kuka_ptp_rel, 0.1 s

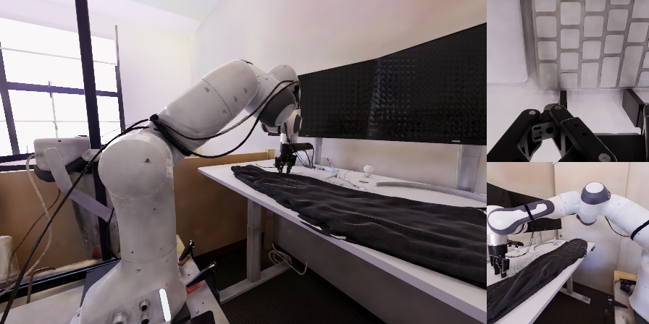R joints -13 50 51 -77 -34 115 -55, 685 294 9, 0 12 -99, -100 -7 -1, 60. Camera -40 -444 242, 53 83 -17, 84 -54 0

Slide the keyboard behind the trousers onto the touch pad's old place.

PTP_REL {A1 -0.26, A2 -0.27, A3 -0.04, A4 -0.39, A5 -0.12, A6 0.10, A7 -0.16}
